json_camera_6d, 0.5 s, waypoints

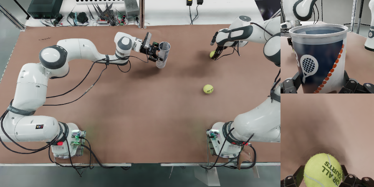R 633 -328 1087, 1 35 94, 49 -82 30, 70. L 168 -272 912, 94 31 14, -25 91 -34, 74. Camera 936, -1 -35 -94
{"right": {"position": [0.633, -0.328, 1.087], "rotation": [-0.872, -0.456, 0.180, 0.490, -0.819, 0.299], "gripper": 0.070}, "left": {"position": [0.168, -0.272, 0.912], "rotation": [0.232, -0.283, -0.931, -0.246, 0.908, -0.338], "gripper": 0.074}}

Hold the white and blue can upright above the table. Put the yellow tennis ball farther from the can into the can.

{"right": {"position": [0.632, -0.333, 1.091], "rotation": [-0.872, -0.454, 0.182, 0.489, -0.818, 0.303], "gripper": 0.027}, "left": {"position": [0.168, -0.272, 0.911], "rotation": [0.233, -0.283, -0.930, -0.247, 0.908, -0.338], "gripper": 0.034}}
